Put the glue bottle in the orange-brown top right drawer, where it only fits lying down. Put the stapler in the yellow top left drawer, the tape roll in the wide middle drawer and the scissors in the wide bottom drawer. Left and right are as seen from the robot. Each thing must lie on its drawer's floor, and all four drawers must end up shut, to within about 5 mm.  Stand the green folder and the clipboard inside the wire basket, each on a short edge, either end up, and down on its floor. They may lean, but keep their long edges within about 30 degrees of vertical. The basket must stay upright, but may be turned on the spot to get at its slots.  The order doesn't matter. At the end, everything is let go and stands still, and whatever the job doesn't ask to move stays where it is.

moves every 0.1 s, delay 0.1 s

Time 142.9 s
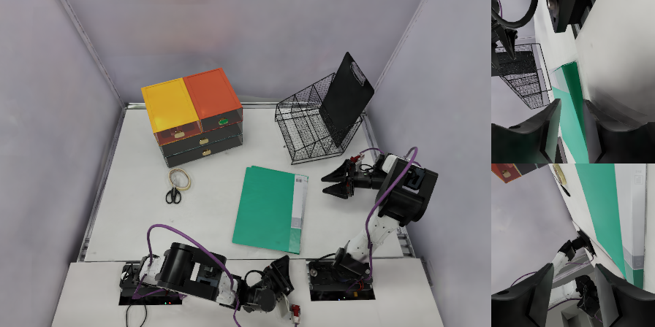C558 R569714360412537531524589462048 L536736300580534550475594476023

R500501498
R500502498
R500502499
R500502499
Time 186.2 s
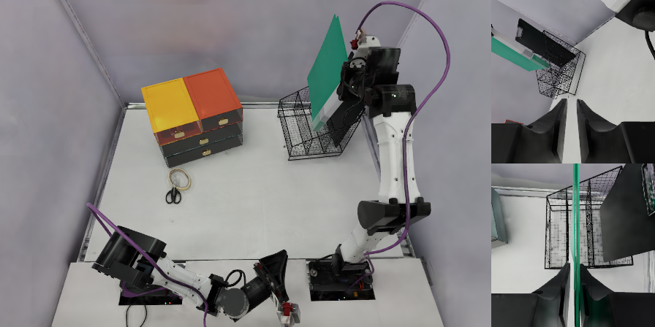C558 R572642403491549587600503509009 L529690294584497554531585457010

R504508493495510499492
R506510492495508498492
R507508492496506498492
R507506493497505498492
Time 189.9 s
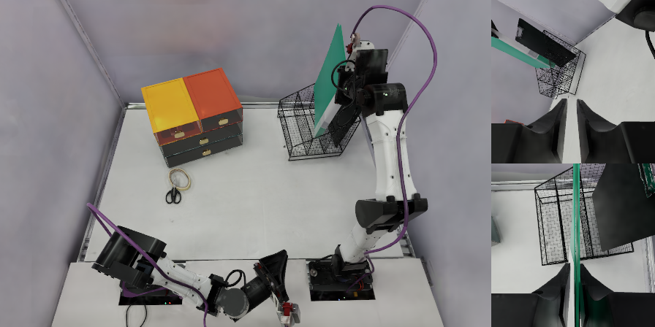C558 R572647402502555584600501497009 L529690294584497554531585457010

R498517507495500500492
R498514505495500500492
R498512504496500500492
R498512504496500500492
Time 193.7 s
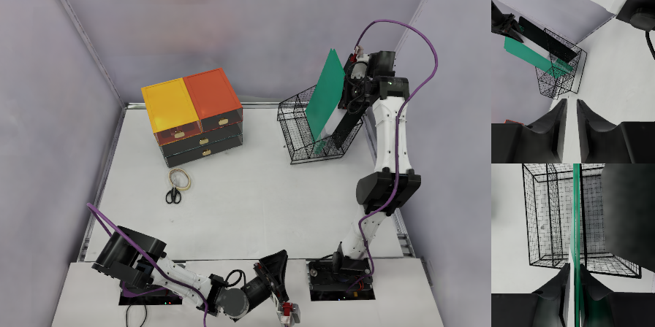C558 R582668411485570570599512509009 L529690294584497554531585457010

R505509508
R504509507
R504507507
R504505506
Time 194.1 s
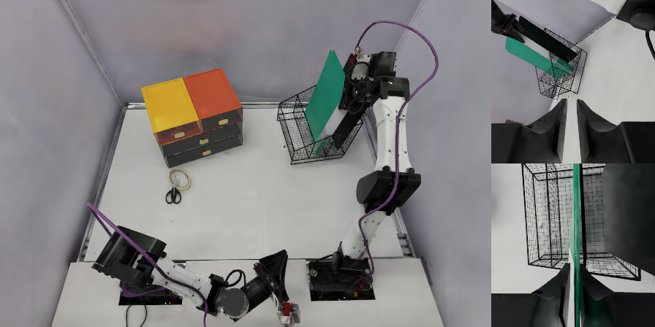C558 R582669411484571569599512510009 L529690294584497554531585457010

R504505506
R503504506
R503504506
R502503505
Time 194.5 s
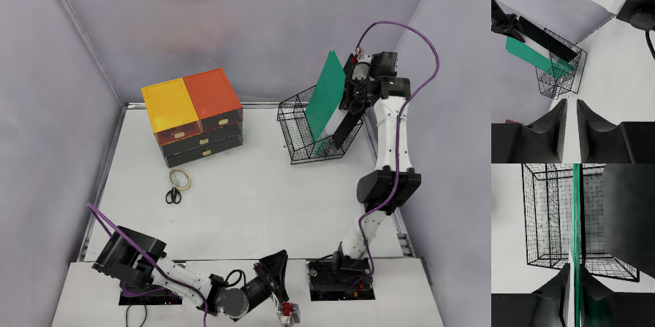C558 R583669412483571569599512511009 L529690294584497554531585457010

R501503505
R501502504
R500502503
R500501502
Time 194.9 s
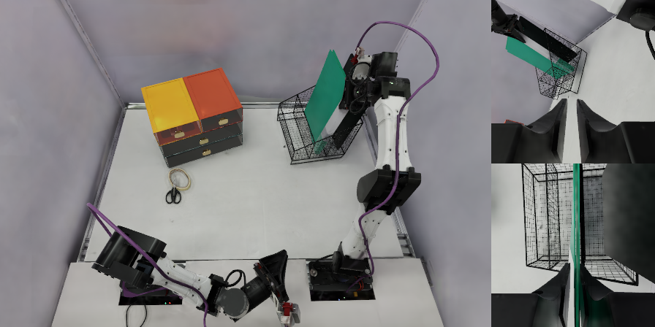C558 R583669412483570569598513512009 L529690294584497554531585457010

R500501502
R500501502
R500501501
R500501501
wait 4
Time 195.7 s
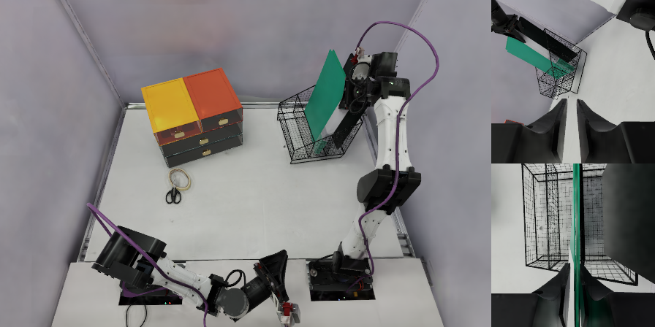C558 R583670413483570569598513512009 L529690294584497554531585457010

hold
R500501500500500500522
R500501500500500500522
R499501499500500500520
R499502496
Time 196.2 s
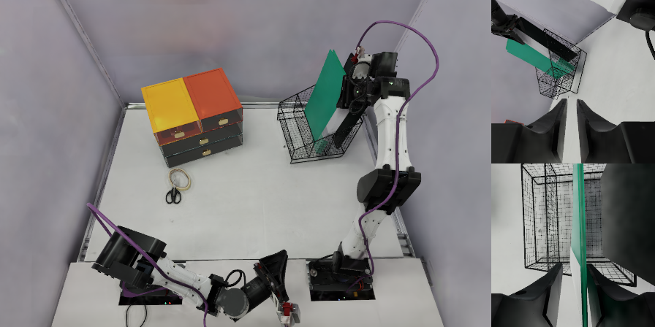C558 R583669414483569571599512512029 L529690294584497554531585457010

R499502495
R499502494
R498502494
R499501490499500501500
R500500485500500501500
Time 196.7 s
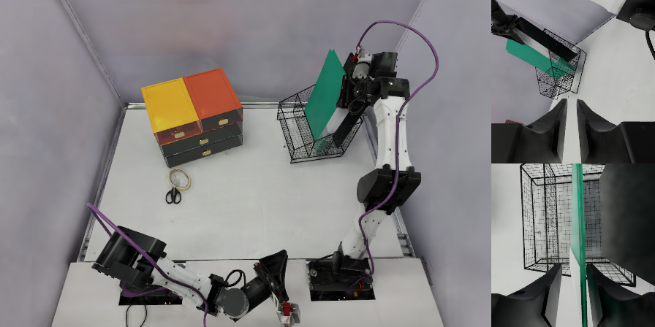C558 R583670414484568571599511512029 L529690294584497554531585457010

R502498477504500502500
R503490475508500502500
R505482472513500502500
R504471475517500501500
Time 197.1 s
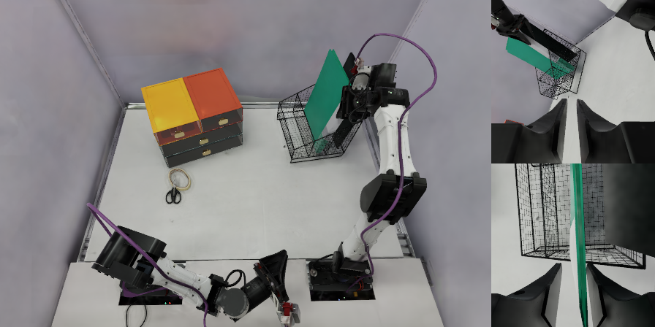C558 R584676406484572568599513510029 L529690294584497554531585457010

R503466480519500501500
R502464486519499501500
R501467491517499501500
R501473494514499501500
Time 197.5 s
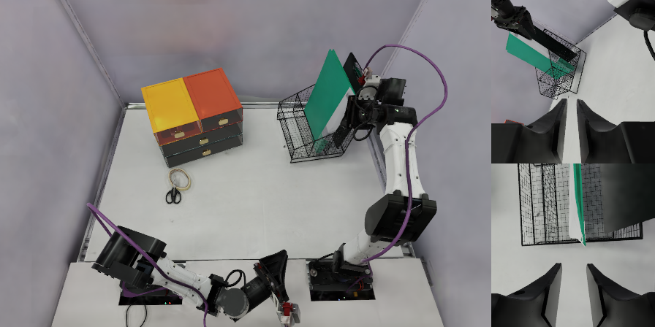C558 R585673397484565574599513509029 L529690294584497554531585457010

R501477495512499501500
R500478494511499501500
R501477493511499501500
R500476493511499500500
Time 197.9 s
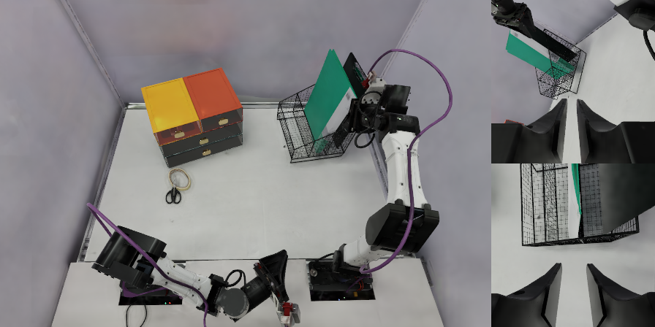C558 R586673395484561577599513510029 L529690294584497554531585457010

R500475494511499500500
R499476497510499500500
R499478499508499500500
R499480501507499500500
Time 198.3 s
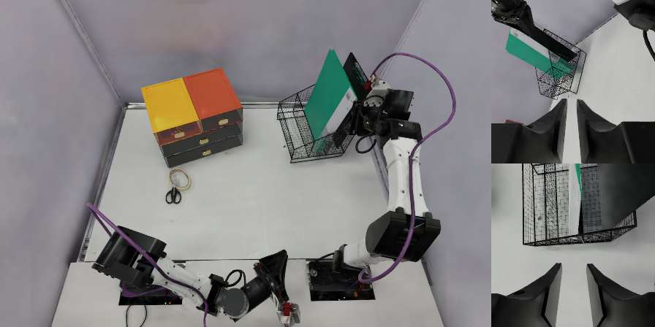C558 R586672393484559580599513510029 L529690294584497554531585457010

R499481501507499500500
R499481501507499500500
R499481501507499500500
R499483500506499500500
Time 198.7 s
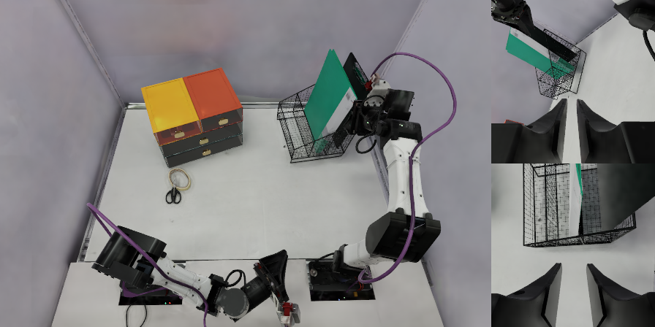C558 R586671393484557580599513510029 L529690294584497554531585457010

R500486500505499500500
R500491501503499500500
R500495501
R500498501
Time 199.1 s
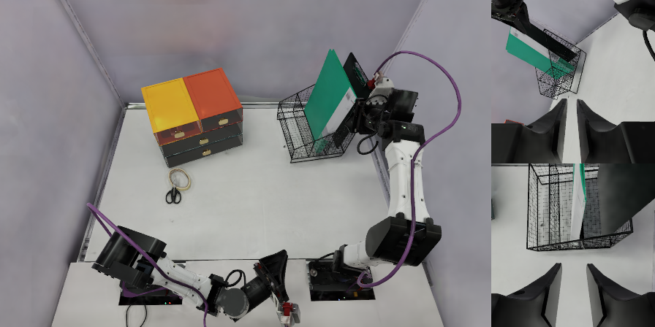C558 R586667393483554583599513512029 L529690294584497554531585457010

R500498501
R500498501
R500498501
hold
hold
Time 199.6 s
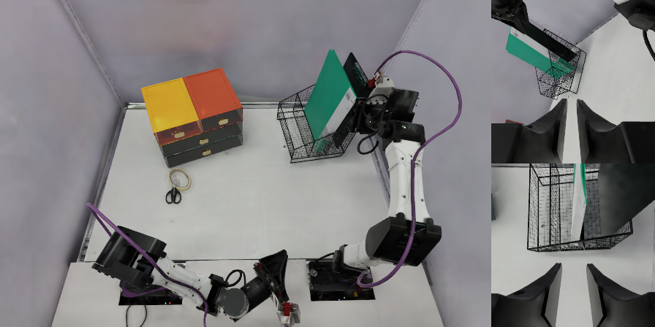C558 R586667393483553583599512512029 L529690294584497554531585457010

hold
R500503500
R500503500
R500503500
R488509495500500500521
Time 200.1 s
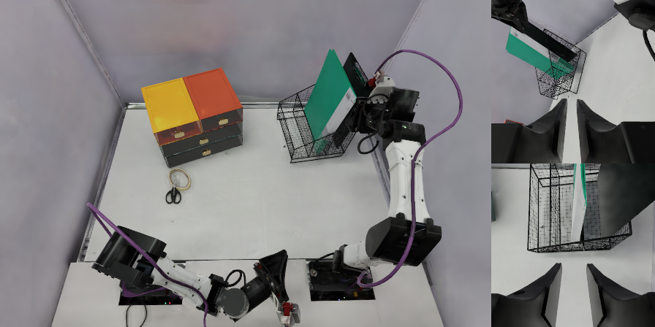C558 R586666393483553583599512512029 L529690294584497554531585457010

R476516489501499500521
R466523485502499500527 L494502504498498499520
R459524483504499500513 L488504508495495499520
R462519488506500500509 L483507512493493498514
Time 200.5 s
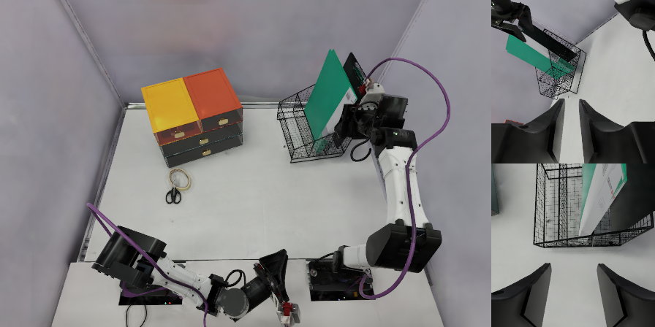C558 R579671390480554582598513515057 L529690295584497554531585457022

R477511495506502500500 L484505511494494498500
R478512500506503500500 L477506515491492497520
R475516502506503500500 L472507519489490496520
R466522499506502500500 L466510524487487495514
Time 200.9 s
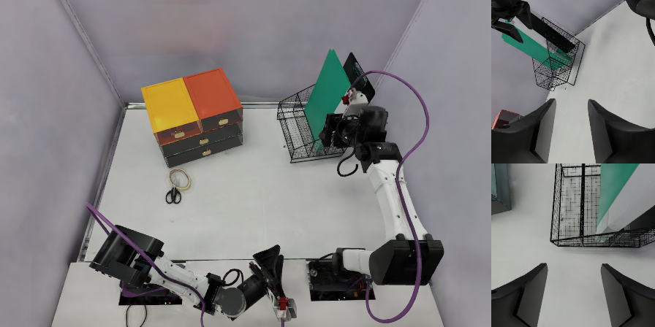C558 R570675387478550584598512518062 L526692296582499558533583454035

R461523500506501500500 L464511527486486495521
R465520505507503500500 L463514527485485495520
R466518509508504501500 L463516527485485496515
R466519511508504501500 L462517526485485496516
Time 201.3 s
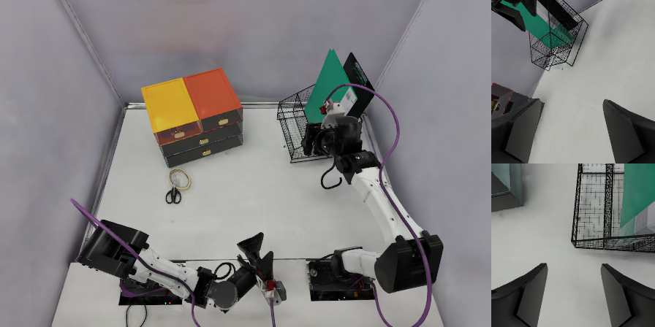C558 R555683386475548584597510523062 L516695304574504567543574448069

R466523513507504501500 L462519526485485497515
R466527515506504500500 L462521526486485498510
R478522512504504500500 L471518519490488500500
R478521512505504500500 L470519518490488500500
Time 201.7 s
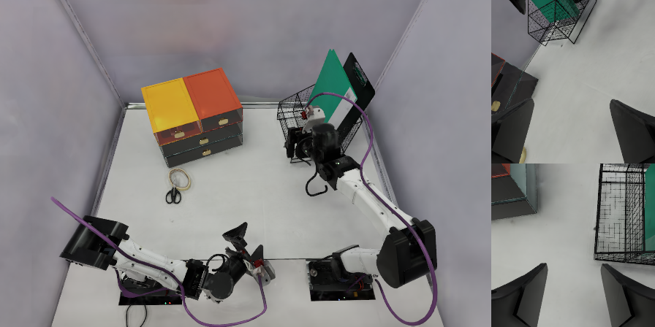C558 R542688388473543586596509526062 L507697311565510575554563445084

R476519512506504501500 L468520519489488500500
R468524512506503501500 L463520523488486499500
R475524508503503500500 L469516519491489499500
R476524507503503500500 L469518518490489500500
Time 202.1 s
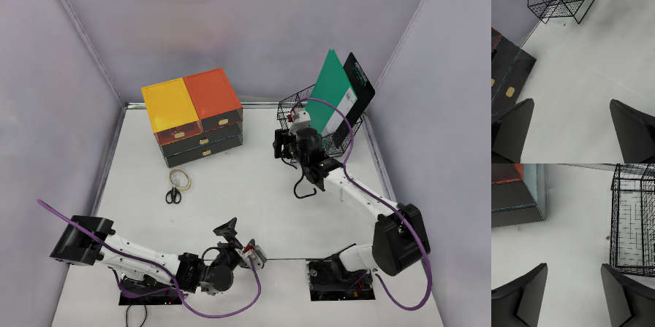C558 R532692391471539588596508528062 L499700317557516580562555444084

R476521508505504501500 L467521518489489501500
R467524508506503501500 L463522522487487500500
R462530506505502500500 L461522522486487499500
R464531505505502500500 L462524521486488500500
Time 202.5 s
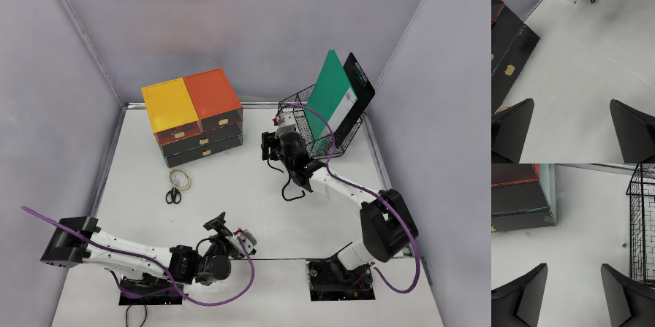C558 R524696394471536589596507529062 L492702322549522584569549447084

R466527505506503500500 L462526519485489501500
R466522505507503501500 L462526519485489501500
R464519504507503502500 L463526517484489500500
R463516505507502503500 L463526516484490500500
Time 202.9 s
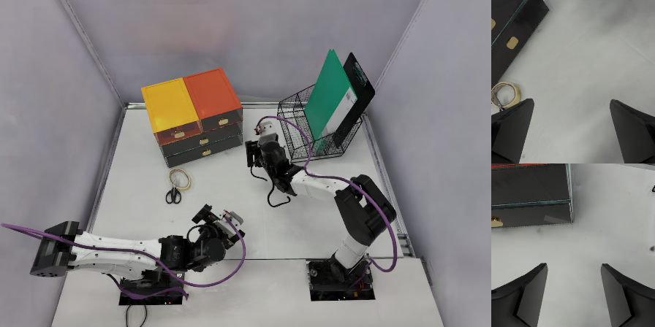C558 R510708394469535588595504532062 L481706331537532587579538452084

R461512507508502503500 L464526516484490500500
R460510507509502504500 L465526515484491500500
R460511506509503504500 L467525514484491499500
R461513505508502503500 L468525513483491499500
